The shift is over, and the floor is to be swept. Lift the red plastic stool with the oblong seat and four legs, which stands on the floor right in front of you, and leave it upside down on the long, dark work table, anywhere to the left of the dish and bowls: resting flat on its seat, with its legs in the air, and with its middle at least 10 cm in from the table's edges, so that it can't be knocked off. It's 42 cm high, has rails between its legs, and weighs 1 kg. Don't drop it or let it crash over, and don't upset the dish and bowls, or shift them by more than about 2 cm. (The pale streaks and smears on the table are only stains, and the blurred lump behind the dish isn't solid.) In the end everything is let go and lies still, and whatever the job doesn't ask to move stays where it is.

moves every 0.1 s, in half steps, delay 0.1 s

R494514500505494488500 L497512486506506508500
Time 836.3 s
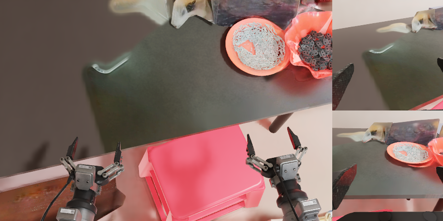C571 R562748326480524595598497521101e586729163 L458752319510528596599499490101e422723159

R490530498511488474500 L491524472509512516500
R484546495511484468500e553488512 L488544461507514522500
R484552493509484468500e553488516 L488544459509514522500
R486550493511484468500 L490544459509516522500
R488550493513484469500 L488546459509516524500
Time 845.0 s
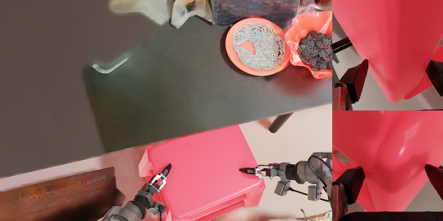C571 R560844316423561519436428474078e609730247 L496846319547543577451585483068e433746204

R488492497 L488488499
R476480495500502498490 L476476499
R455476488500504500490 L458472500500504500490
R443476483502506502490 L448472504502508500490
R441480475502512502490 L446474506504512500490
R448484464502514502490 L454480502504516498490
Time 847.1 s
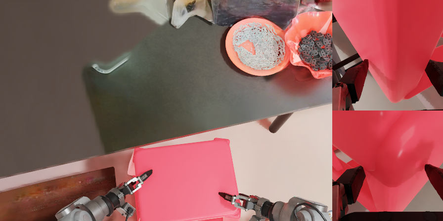C571 R542843296431561539431428491077e619730215 L481846315565543563447585496068e418741212

R500504494 L506502496
R500504494 L506502496
R500504494 L506502498
R500504494 L506502498
R500504494 L506502496
R500504494 L506502496
R500504494498500500525 L506502496
R500504494498500500525 L506502498
R500504494498500500521 L506502498
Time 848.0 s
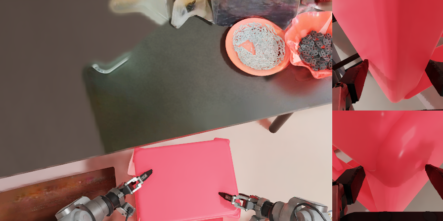C571 R542844295432562539431428492085e619730215 L481846315565543563447585495068e419741212

R498496502500500500508 L504502496
R498496504 L502500496
R498494504
R500496502
hold
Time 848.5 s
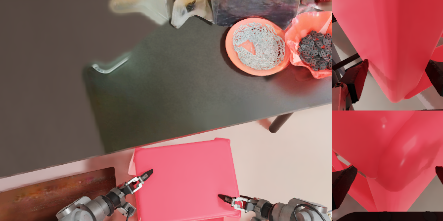C571 R542845295432562539430429492100e618730215 L482846316565543563448585495068e419741212

R505492530502502508500
R507486560501504514500
R511492561502506510500
R503500558502504510500
R494506554501504512500
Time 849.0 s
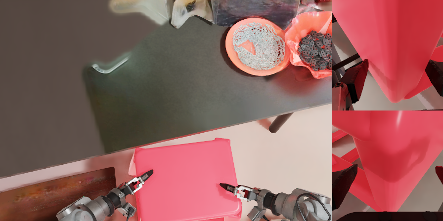C571 R543842304428556541437423493100e616732220 L482846315565543563448585495068e419741212

R493508556502504508500
R500510534
R499508528500502504500
R493506524
R491508522500502504500
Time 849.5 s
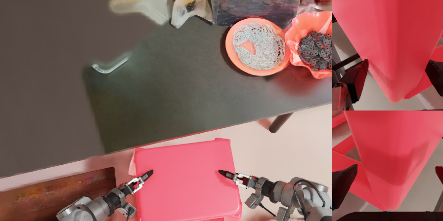C571 R541842314425550543442419493100e609736229 L482846315565543563448585495068e419741212

R493506518
R495508514
R495504514500500502500
R493502514
R495506514
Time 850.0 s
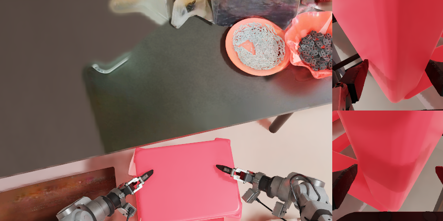C571 R539843319424548544444417494100e604738233 L482846315565543563448585495068e419741212

R495504512500500502500
R498502506500500502460
R500504500500500500460
R500502498500500500460
R500502500500500500460
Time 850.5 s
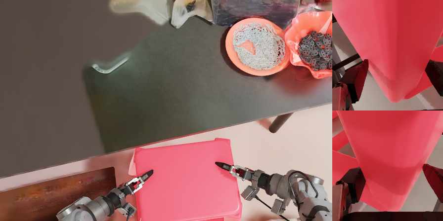C571 R539843320423547544445416494072e602738236 L482846315565543562448585495068e419741212

R500502500500500498460
R500502500500500498460
R500502500500500498460
hold
hold
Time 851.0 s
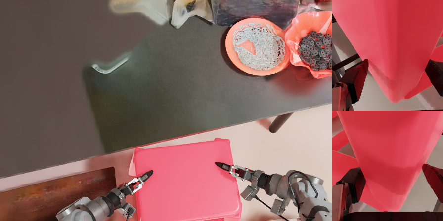C571 R539843320423547544445417494072e602738235 L482846315565544562447585495068e419741212

hold
hold
Le525512485
hold
hold
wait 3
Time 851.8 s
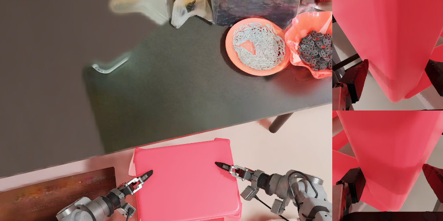C571 R539843320424547544445417494072e603738235 L482846315565544562447585495068e421742210

hold
hold
hold
hold
hold
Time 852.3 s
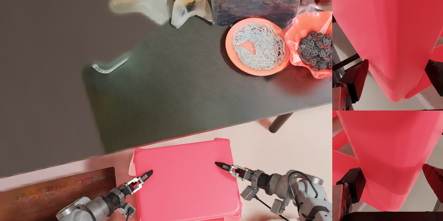C571 R539843321424547544445417494072e604738234 L482846315565544562447585495068e421742208

R503472488502498502490 L505470486504498500490
R505442474506496502490 L507442472508496500490
R506412464512496505490 L510408462512496501490
R502394466514496505490 L508390462514498503490
R498386464514496505490 L506382460516498503490
R498384464514494505490 L506382460516496503490
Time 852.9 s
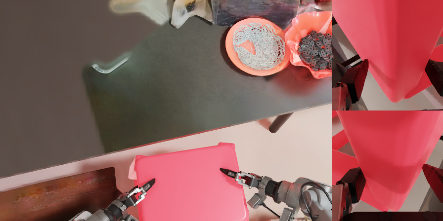C571 R541828312422545544446417488072e617730222 L484830305562541566446584498068e414736192

R498386464514494507490 L506382460514496503490
R498386466514496507490 L506382460514496503490
R493386468512496507490 L502380464514496503490
R491386470510494506490 L502380466512496503490
R487384475508494508490 L497376472508498504490
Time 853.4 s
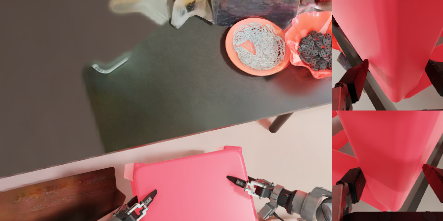C571 R542803302419539545448417479072e632715210 L485804293559537572444583504068e404721175

R483386479506496508490 L493374476506498504490
R471388487500496508490 L481374485500496504490
R464392492494494508490 L474376489494496504490
R450402502482494505490 L462386502484498501490
R442410509472496501490 L451400512476498499490
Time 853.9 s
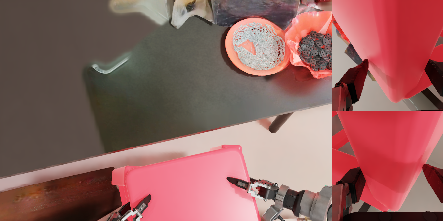C571 R537779298417538540452414481072e641700209 L481778286555543572441581497067e393702168

R457438510486496501490 L469432517488500499490
R481464511 L493462514
R494488502 L502490504
R494490498 L502492504
R494490500 L502490504
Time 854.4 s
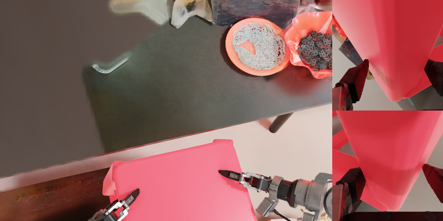C571 R532770299416542535452413489072e643697211 L475768288554549568442581489067e386691170

R494490500 L502490504
R496492500 L502492504
R496494498 L504494502
R496494498 L504494502
R478478505488500497490 L484484509488500495490
R459462510474498491490 L465474516476500489490
R449432522474498489490 L455448530477500487490
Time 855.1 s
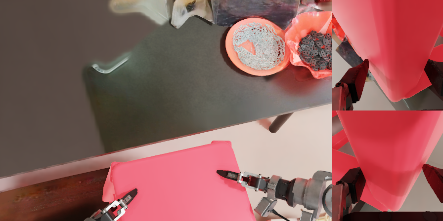C571 R530770299418547532449414496072e642697213 L473768288556552565444581482067e384689172

R449418528476500489490 L454434534476500489490
R453400528480500491490e497498566 L460414536480502491490
R457386530484500493490e497492574 L464398534484502491490
R465378524488498495490 L473386531490502494490
R469376523492498498490 L477384525494500496490
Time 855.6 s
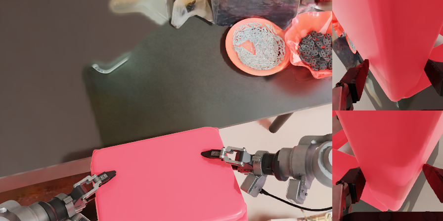C571 R520749305424561520441421515072e641698226 L463750294562559552453581464067e380681176

R473376515 L483380519498500498490
R475374511500500502490 L485378513500502500490
R478374503 L488376507
R478374501506500502490 L488376505506502500490
R478374497508500502490 L488376501510502502490
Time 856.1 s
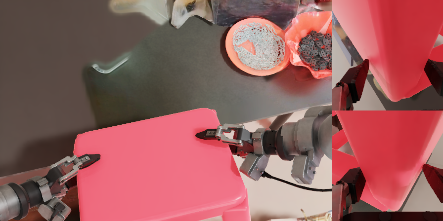C571 R515720307425564517439423519072e640695239 L458722296563561549455580460067e380682176

R478372493510500504490 L488376497512502503490
R476374491514498507490 L488376495516502503490
R476374491518498507490 L486376493518502503490
R474376499524498507490 L486378499526500505490
R474376507530498507490 L486378509532500507490
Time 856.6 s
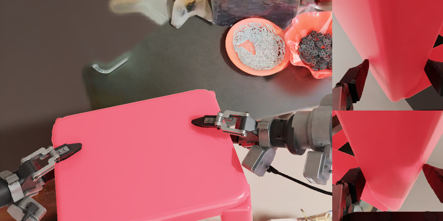C571 R511690306424560524441420511072e638691248 L454692295562556555453582468067e380685178

R475396521536498510490 L487398521536500508490
R476416533540498510490 L488418536540502508490
R478440539538496510490 L490442544540502508490
R480454543538496510490 L494456546540502506490
R482468543536496510490 L496470548538502506490
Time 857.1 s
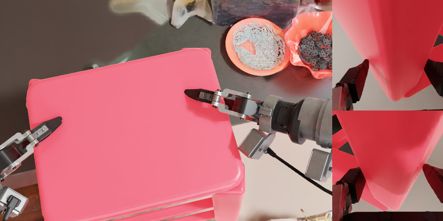C571 R507669315420544541446418483072e635692255 L449671304557539572447585496067e381690181

R484476543536496510490 L498478548538502508490
R484482543536496510490 L498484548536502508490
R484488543536496510490 L498488548536502508490
R484494541536498510490 L496492550538504506490
R484498539534498510490 L496496550536504506490
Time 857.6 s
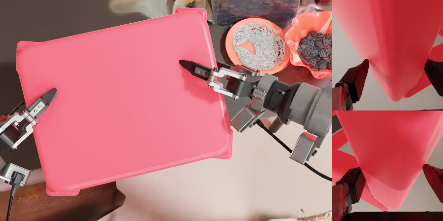C571 R504664328418521552452425454072e630702254 L447666318555516582440576525067e383698183

R484506541534496510490 L498502550536502506490e504508502
R484510545536496512490e487532481 L498504550538502506490e496492500
R488522547534496512490e495522482 L500518552534502508490
R492532552532494509490 L503526556534500506490
R496540554530494509490 L507532556532500505490
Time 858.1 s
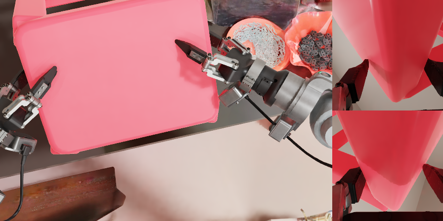C571 R502666342417496555457443430072e626712250 L445667331555492583434558549067e384702185

R498548552526494509490 L510540552528500505490
R498544542520496509490 L508534542524500505490
R500548534516496507490 L512540537520500503490
R505554532516496507490 L516546537520502503490
R508562534516496507490 L518554537518502505490
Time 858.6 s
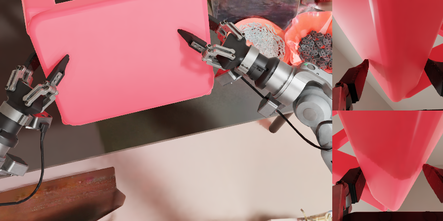C571 R504677354416479550461457418072e620719250 L446678343555476580431542559067e382702193

R501542520510496504490 L511534525512502503490
R504542510510498504490 L511536515512502501490
R508550506516498505490 L515544513518500503490
R510570510514498505490 L517562515518500503490
R504550506508498504490 L512542511510500500490
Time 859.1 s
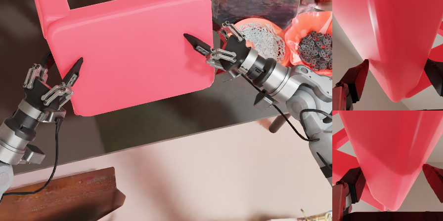C571 R507691360417470547463467413072e617723249 L450691348556468577430532564067e385710201

R504546490508498504490 L512538497510502502490
R509550474516498505490 L517542483516502505490
R511568470516498503490 L517562479516502505490
R503548480508498502490 L511542486510502502490
R499538468506496498490 L509532474504504504490
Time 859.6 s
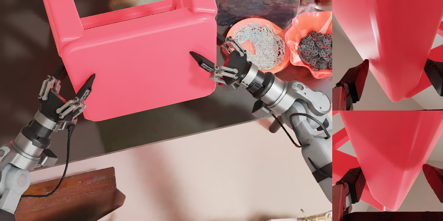C571 R510705357418464543464475410072e614727246 L453704346558463573430523568067e391718201

R502538450508494496490 L512534457504504508490
R505552440508494496490 L517548445502506510490
R500536458506496498490 L512532464502504504490
R500538460506494498490 L510536466500504506490e511506476
R500548452508494496490 L512550459500506508490
